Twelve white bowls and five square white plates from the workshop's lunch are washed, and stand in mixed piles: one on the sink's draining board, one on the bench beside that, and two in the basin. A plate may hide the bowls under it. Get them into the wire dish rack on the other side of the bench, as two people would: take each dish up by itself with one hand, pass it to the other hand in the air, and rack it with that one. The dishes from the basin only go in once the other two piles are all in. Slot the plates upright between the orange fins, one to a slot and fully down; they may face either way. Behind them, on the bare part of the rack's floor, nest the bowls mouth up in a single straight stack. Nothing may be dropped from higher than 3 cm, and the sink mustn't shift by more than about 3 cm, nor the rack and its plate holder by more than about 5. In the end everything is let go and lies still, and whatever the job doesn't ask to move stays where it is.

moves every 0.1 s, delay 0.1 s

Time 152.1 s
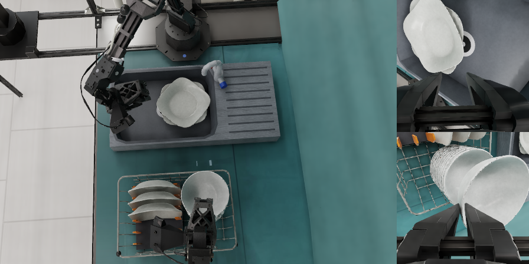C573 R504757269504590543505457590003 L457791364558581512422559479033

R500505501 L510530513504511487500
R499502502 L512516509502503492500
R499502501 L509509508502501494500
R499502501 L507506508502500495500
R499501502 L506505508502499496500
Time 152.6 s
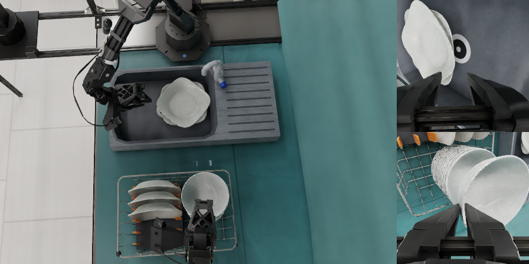C573 R504758269504590543505457590003 L458800366567574504427567492033

R499501502 L506505508502499496500
L506504508502499496500
L504503506502500496500
L503501503
L501501502
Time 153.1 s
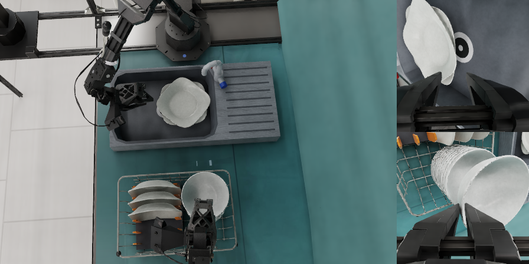C573 R504759269504590543505457590003 L459801368570572505429570492033

hold
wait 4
R500506500501500501498 L502509499
R500512499501500502498 L504519499
R500523498502500502498 L513522501501500497500
R502530497502501503498 L521520502502500494500
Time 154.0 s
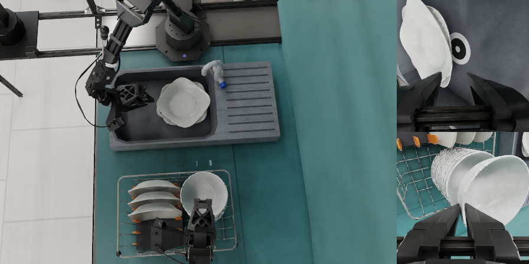C573 R504761269503590543504457590003 L460805368571570505430571493033

R502527497 L522513502502499493500
R502522498 L518506500502499493500
R501515498 L511503500501499496493
R500510498 L506501500501499498493
R501506498 L504500500500499499488
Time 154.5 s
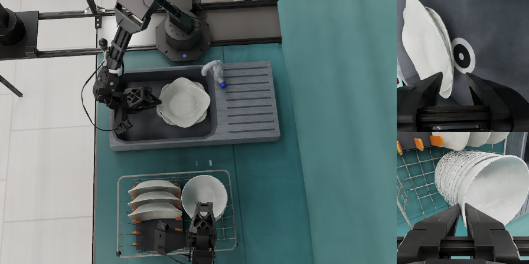C573 R504771269501589545505455589003 L466809369577564506436577495029

R501503499 L504500500500499500491
R501502499500501500516 L504500500500499500488
R501502499500501500516 L503501500500499500492
R501502498500501500511 L502500500500499500484
R501503498 L501500500500499500488
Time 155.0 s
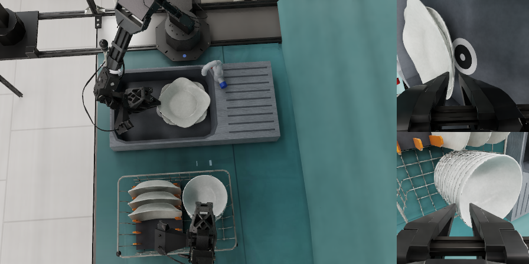C573 R504771269501589545505455589016 L467809369577563507437577495008

R500501497
R500498497 L499501500
R500489493 L498494499500500499500
R500480490 L496487498501500497497
R496471496503501500500 L493468495501500493497
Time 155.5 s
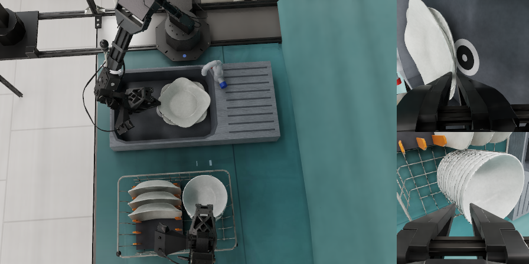C573 R504770267501589545505455589017 L467808369578562507438578495004

R492467503506503499500 L489450492501501489497
R483468517510505498526 L494433482499513487497
R476469527514505497526 L500421472498525486497
R471470537517506496514 L513421462495540490497
R470472543518507495500 L523426457494550494497
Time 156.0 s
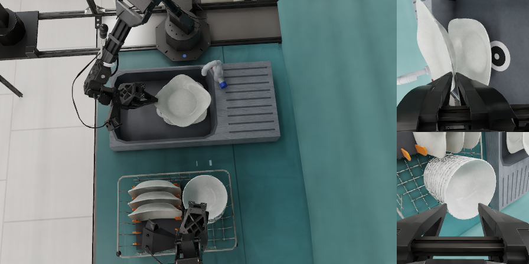C573 R498758272507583555513444582041 L467787363587549494452587507003

R469473548519507494500 L530433456494555496497
R469473552520507493500 L531437456494557496497
R476481549517506493500 L529445462494548497497
R482488545514505494500 L524453468494541498497
R492493532509503496500 L515466478495528498497
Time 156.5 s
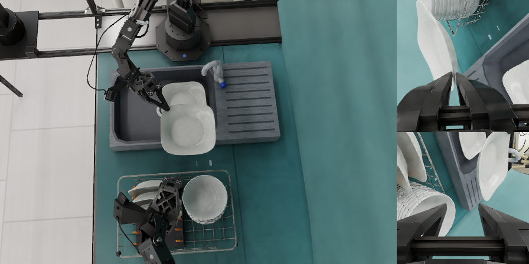C573 R486751292520567572517425564042 L479763345557545431472589534003

R496497522506500498500 L509475485495518498497
R498496512504500499500 L503485492497509498497
R500494506 L500490495498505498497
R502493503 L499492497498502498497
R501493503 L499492498
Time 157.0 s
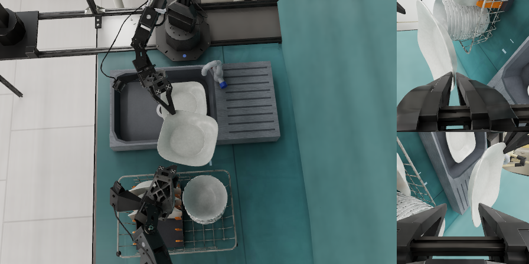C573 R484751298523562575516422560042 L482757341542542420479591537003

R501494502 L500492498
R501494502 L499492498
R501495502 L499493498
R501496501 L499495499
R501497501 L499496499
